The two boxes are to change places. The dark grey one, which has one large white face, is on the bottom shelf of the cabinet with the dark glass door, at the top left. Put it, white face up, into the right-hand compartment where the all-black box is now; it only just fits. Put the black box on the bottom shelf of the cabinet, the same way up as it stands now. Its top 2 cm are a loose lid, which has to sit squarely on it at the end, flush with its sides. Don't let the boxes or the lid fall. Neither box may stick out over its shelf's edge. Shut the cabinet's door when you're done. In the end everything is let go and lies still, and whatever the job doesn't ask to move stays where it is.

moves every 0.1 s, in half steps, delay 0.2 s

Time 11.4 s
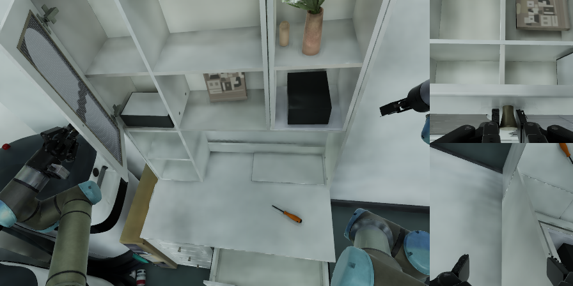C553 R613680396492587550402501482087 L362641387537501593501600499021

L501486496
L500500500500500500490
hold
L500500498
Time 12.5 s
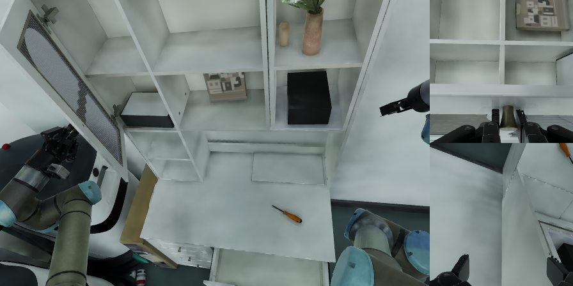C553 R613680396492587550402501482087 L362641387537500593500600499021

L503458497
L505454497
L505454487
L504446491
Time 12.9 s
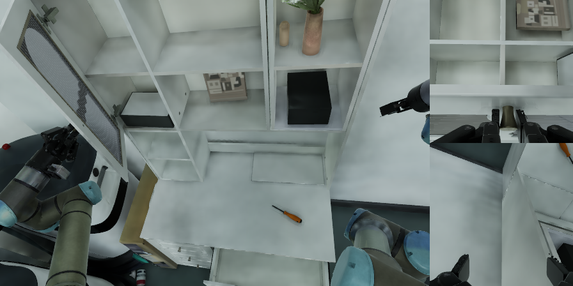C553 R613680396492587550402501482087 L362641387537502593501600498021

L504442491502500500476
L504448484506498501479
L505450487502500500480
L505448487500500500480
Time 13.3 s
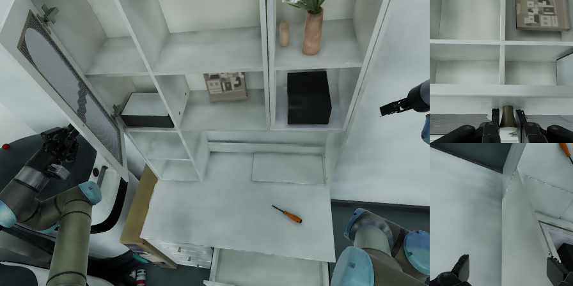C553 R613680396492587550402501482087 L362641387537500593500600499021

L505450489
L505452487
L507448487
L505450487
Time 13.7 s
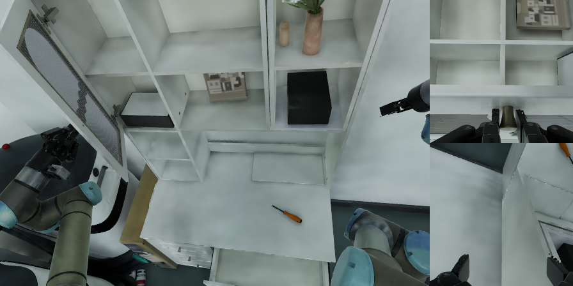C553 R613680396492587550402501482087 L362641387537500593500600500021

L507450489
L507446487502502500477
L506452485504500501480
L508450485502502500480
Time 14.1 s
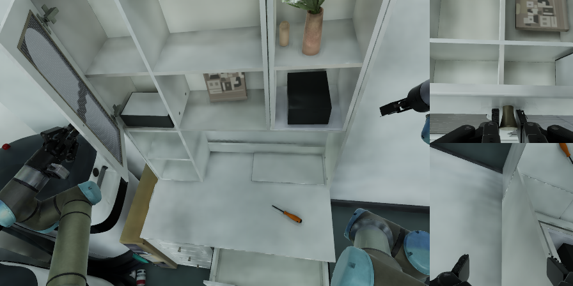C553 R613680396492587550402501482087 L361641387536501593501600499021

L508450485502502500480
L508450485
L506452485
L508450485
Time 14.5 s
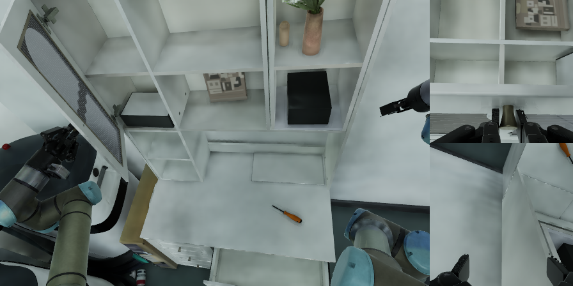C553 R613680396492587550402501482087 L361641387536501593501600499021

L507450481
L508452484
L510452484
L510452484
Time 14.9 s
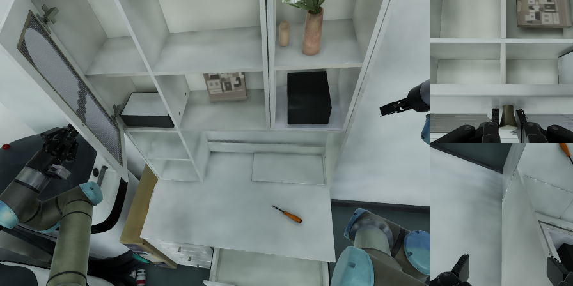C553 R613680396492587550402501482087 L361641387536499593500600501021

L510454486
L508450484502502500478
L509452482502502500480
L510454484504502501480
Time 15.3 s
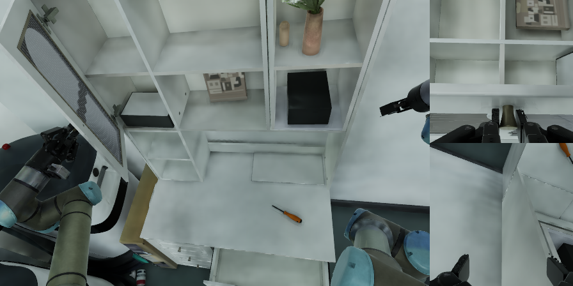C553 R613680396492587550402501482087 L361641387536502593501600497021

L511452482504502501479
L508454484506502501490
L511452482
L511452482
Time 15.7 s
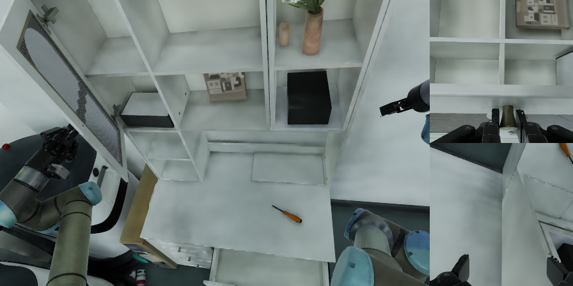C553 R613680396492587550402501482087 L361641387536501593501600498021

L511452482
L511454482
L511452480502504500478
L509454482503502503480
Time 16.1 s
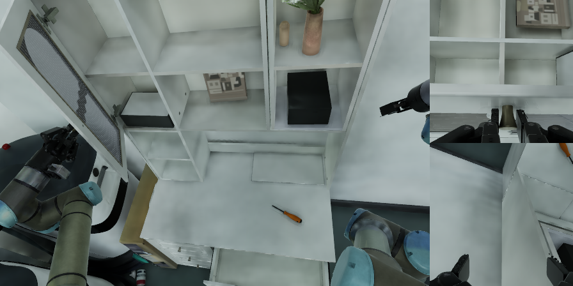C553 R613680396492587550402501482087 L361641387536502593501600497021

L511452480504504501479
L509454480505502503480
L510452478
L509454480506502501490
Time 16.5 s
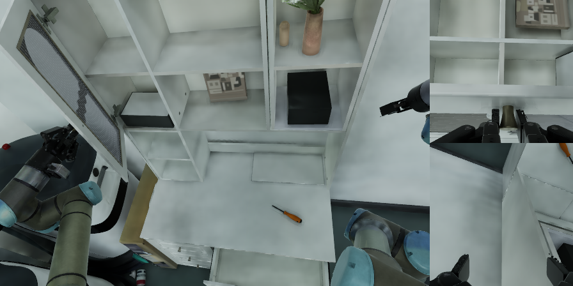C553 R613680396492587550402501482087 L361641387536503593502600496021

L510452478508502502490
L510454478509502504490
L510452476508502502490
L510454478510502502490
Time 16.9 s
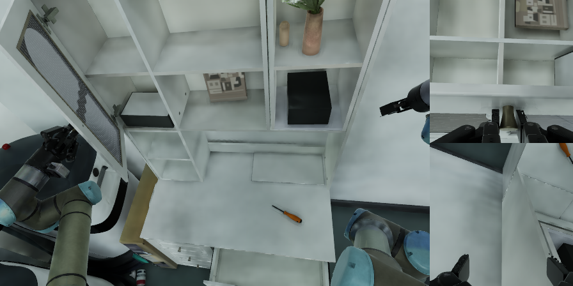C553 R613680396492587550402501482087 L361641387536504593502600495021

L508450475508502502490
L510454476509502504490
L508450475508502502490
L510452476509504504490
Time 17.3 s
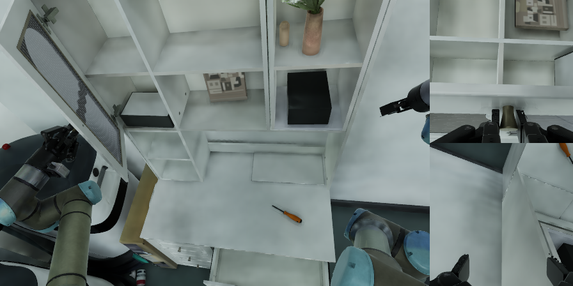C553 R613680396492587550402501482087 L361641387536504593502600495021

L510450476510502502490
L512452476511504505490
L510450476510502502490
L512452476511504505490
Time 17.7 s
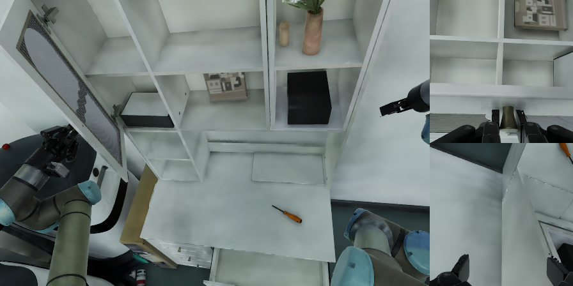C553 R613680396492587550402501482087 L361641387536504593502600494021

L511448474510502502490
L513450474510504502490
L512452476511504505490
L511450474509502504490
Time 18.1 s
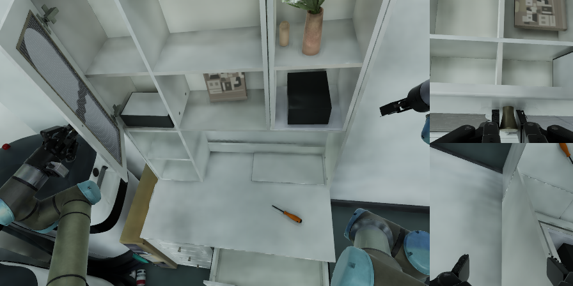C553 R613680396492587550402501482087 L361641388536504593502600495021

L512452476511502505490
L509448473510502502490
L510452476511502505490
L509450473510502502490
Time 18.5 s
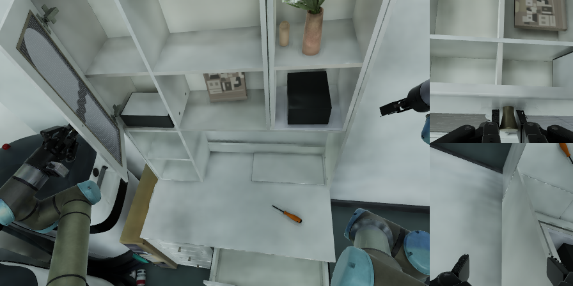C553 R613680396492587550402501482087 L362641388536504593502600495021

L510452476509502504490
L509448473510502502528
L500500500500500500528
L500500500500500500528
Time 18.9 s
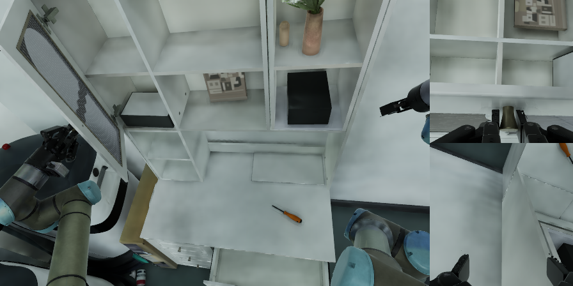C553 R613680396492587550402501482087 L361641388536504593502600495021

L501506502500502500520
L501508502498500500507
L500504500
hold
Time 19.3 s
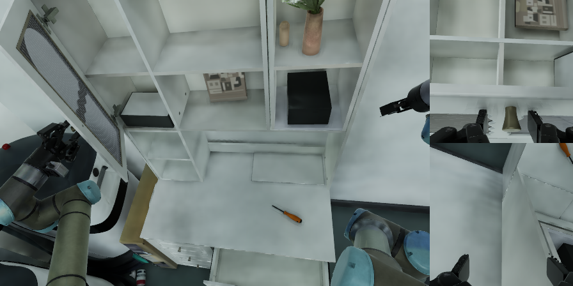C553 R613680396492587550402501482087 L362641387536504593502600495049

L500506502
L500506502
L494506490500498500500
L491504477502494500500
L489500468504492501500
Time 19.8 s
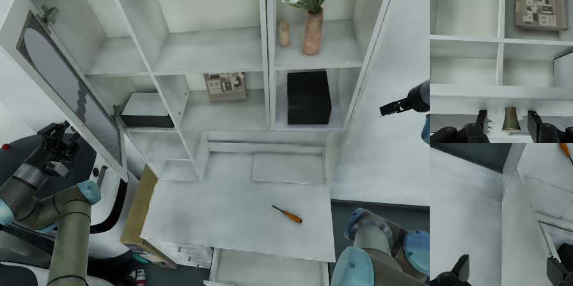C553 R613680396492587550402501482087 L361641387535504593502600495048

L491498471504492501500
L489498470502494500500
L489498468502492500500
L490500467502492500500
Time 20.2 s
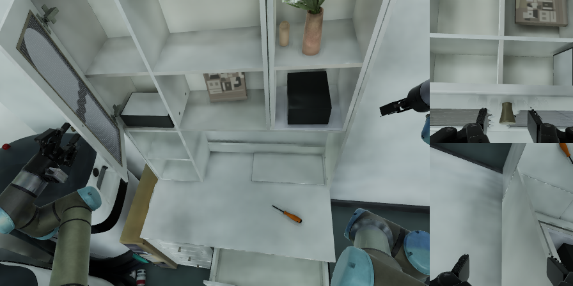C553 R613680396492587550402501482087 L360641382531503595501600497048

L493500469504492501500
L504500474504492501500
L517498480502492500500
L527498482500492500500
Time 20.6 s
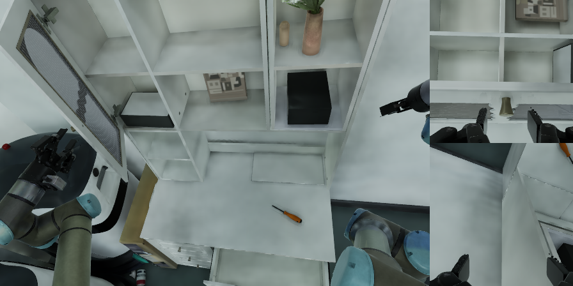C553 R613680396492587550402501482087 L358641376526501596501600499048

L529500484500494500500
L522502487
L523502491500496500500
L526500494500496500500
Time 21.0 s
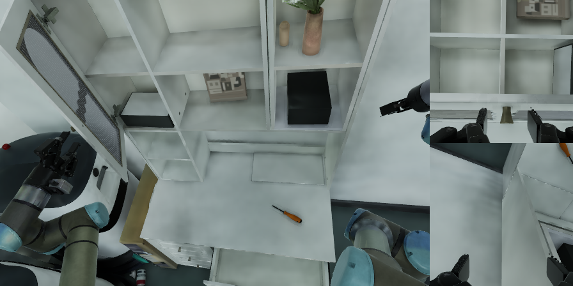C553 R613680396492587550402501482087 L363641373522501597501600499048

L532500496500494500500
L532500496
L532500496500496500500
L521500497
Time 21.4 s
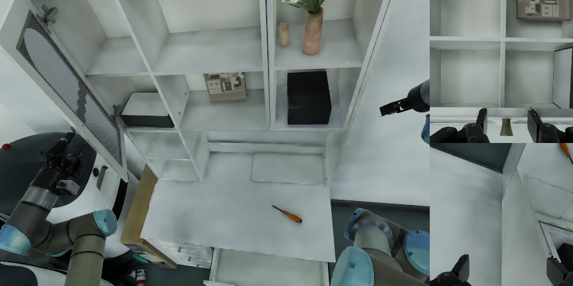C553 R613680396492587550402501482087 L368641372519501598501600499048

L519502507500496502500
L519502515
L526502521
L524502520500498500500
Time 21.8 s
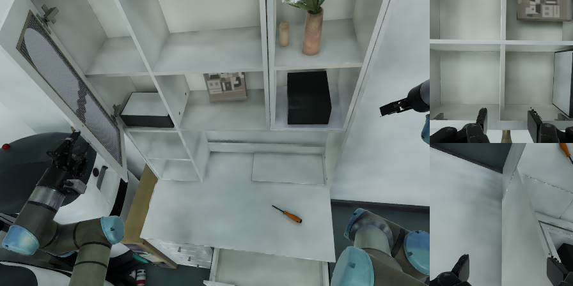C553 R613680396492587550402501482087 L373641373517501598500600499048

L516500525
L507500529
L500498531
L501498527
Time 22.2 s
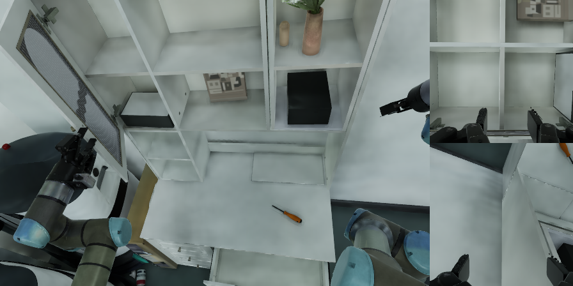C553 R613680396492587550402501482087 L376641378516501599500600499048

L490498516
L477498509
L470498505
L470498503
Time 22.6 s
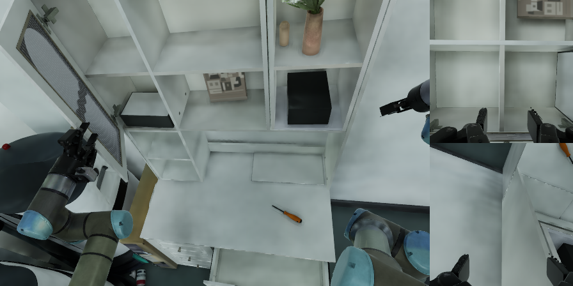C553 R613680396492587550402501482087 L374641381517501599500600499048

L469498499
L470498497
L470498495
L470498495
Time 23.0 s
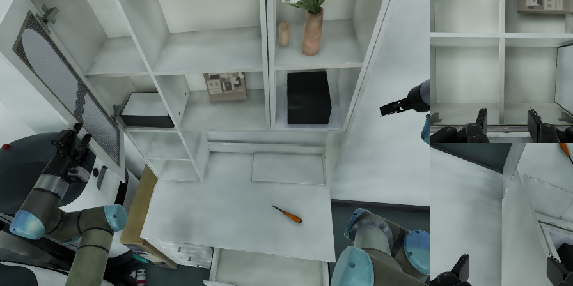C553 R613680396492587550402501482087 L368641381517501599500600499048

L471496493
L472496495
L470496495
L470498497
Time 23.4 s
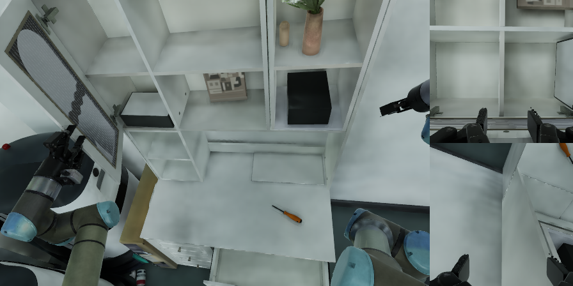C553 R613680396492587550402501482087 L363641380517501599500600499048

L470498495
L470498497
L470498497
L469498499
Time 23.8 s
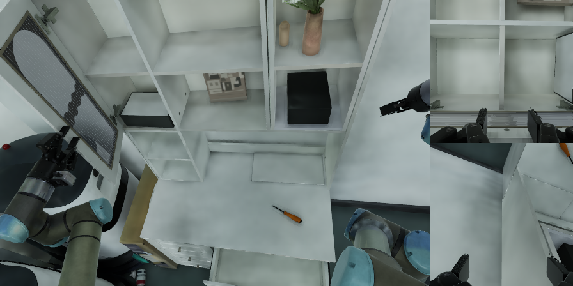C553 R613680396492587550402501482087 L358641379517501599500600499048

L470498497
L471498499
L471498499
L469498500
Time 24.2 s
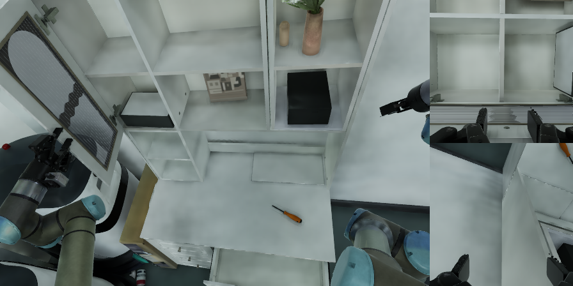C553 R613680396492587550402501482087 L352641379517501599500600499048

L469498499
L471498501
L471498501
L471498501
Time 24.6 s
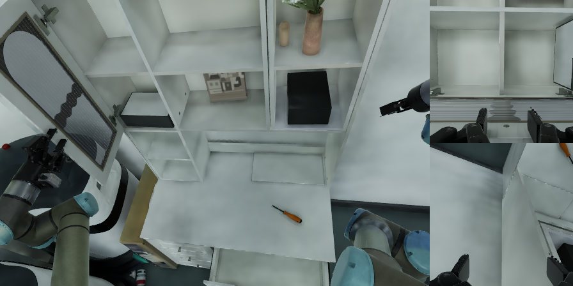C553 R613680396492587550402501482087 L347641379517501599500600499048

L473498501
L477498502
L479498503
L481498501
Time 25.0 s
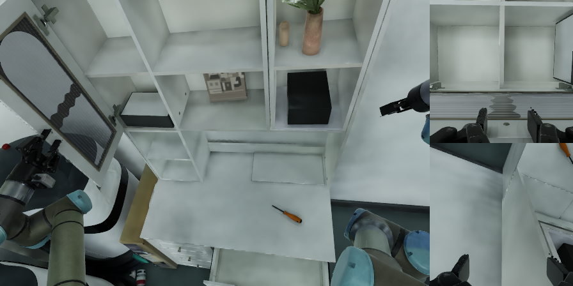C553 R613680396492587550402501482087 L342641380517501599500600499048

L485498500
L499498498
L509498496
L514498495
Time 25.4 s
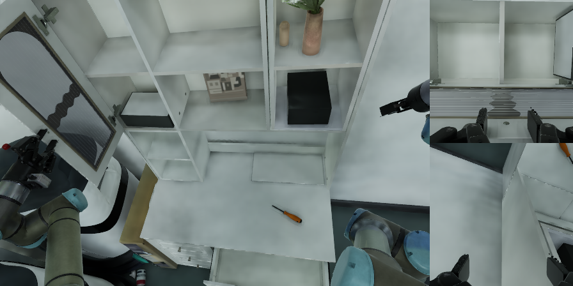C553 R613680396492587550402501482087 L340641380517501599500600499048

L511500497
L511500497
L509500496
L509500498
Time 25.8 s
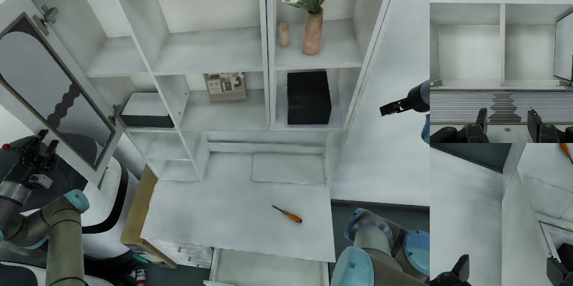C553 R613680396492587550402501482087 L342641379517501599500600499048

L507500498
L507502498
L507502498
L507500498
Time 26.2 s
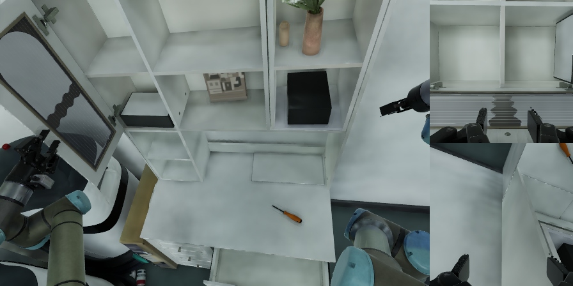C553 R613680396492587550402501482087 L343641378517501599500600499048

L507500498
L505500497
L507500498
L507500498
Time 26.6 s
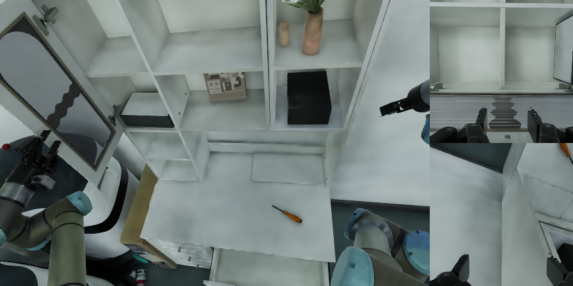C553 R613680396492587550402501482087 L344641378517501599500600499048

L506500500
L504502499
L505500497
L505500497
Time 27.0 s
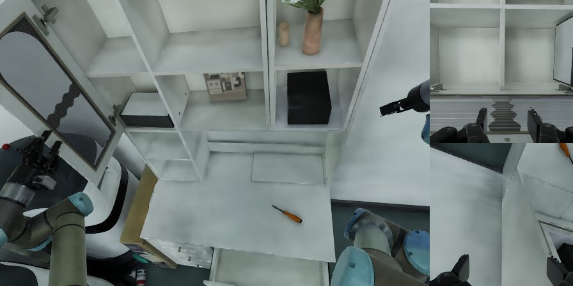C553 R613680396492587550402501482087 L345641378517501599500600499048

L507500498
L504502499
hold
hold
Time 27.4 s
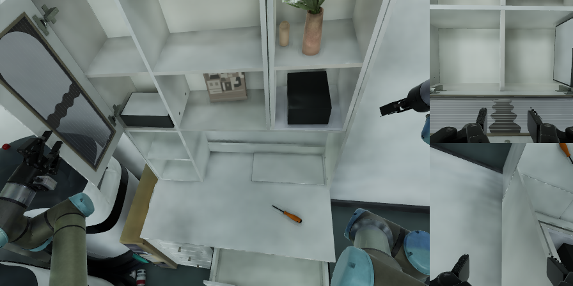C553 R613680396492587550402501482087 L346641377517501599500600499048

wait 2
L507500504499500496500
L526504513499502489500
L551510525497506479500
L578516536496510468500
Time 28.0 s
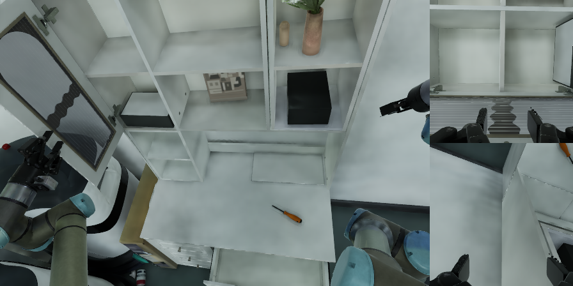C553 R613680396492587550402501482087 L347641378517501599503600499048

L601520542494514457500
L621522543492516451500
L635526538489516444500
L645526530486518441500
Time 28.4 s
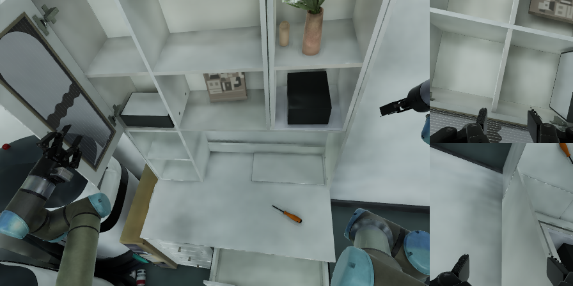C553 R613680396492587550402501482087 L365645385525499597527596494048

L649528521484518438500
L648526510482520440500
L640526500482520442500
L628524493482518448500
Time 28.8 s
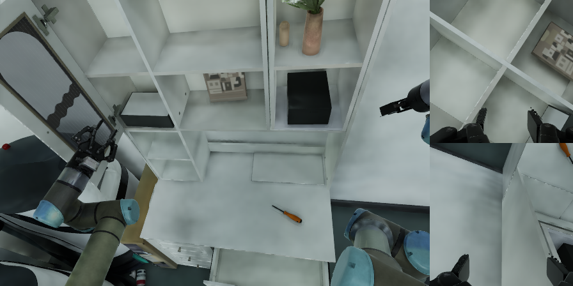C553 R613680396492587550402501482087 L392650390535497594560578480048

L613522487483516452500
L595516485485514461500
L570512484487510470500
L542508490492506482500
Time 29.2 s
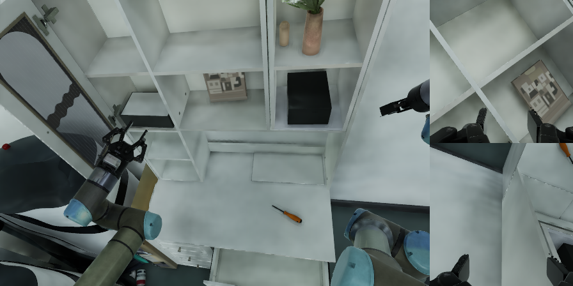C553 R613680396492587550402501482087 L413654388544495590577553465048

L518502494496502493500
L504500499
hold
hold
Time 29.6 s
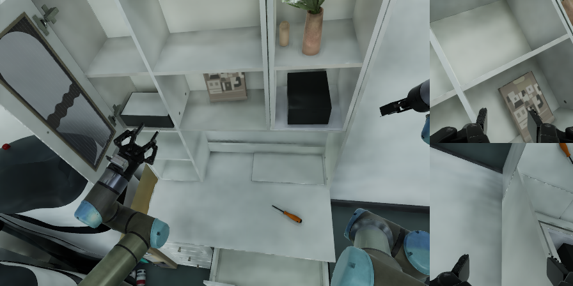C553 R613680396492587550402501482087 L419656386546496589580545461048

hold
L508500510499500498500
L534504535489500493500
L574512566479500486500
L619522592466498481500
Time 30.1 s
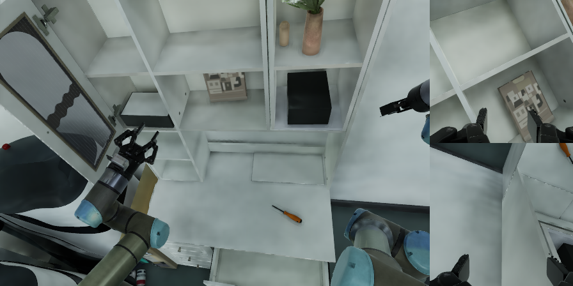C553 R613680396492587550402501482087 L421656389546496589581543460048

L662536604460496480500
L704546600455492481500
L739556583455490483500
L765562554456488485500
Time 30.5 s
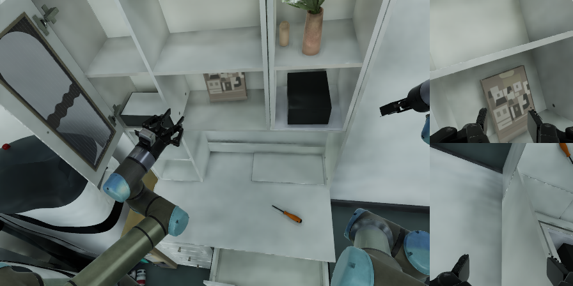C553 R613680396492587550402501482087 L448662407544513589586523454048

L776566519464486489500
L776564485471484493500
L761560452479484495500
L734550431486486497500
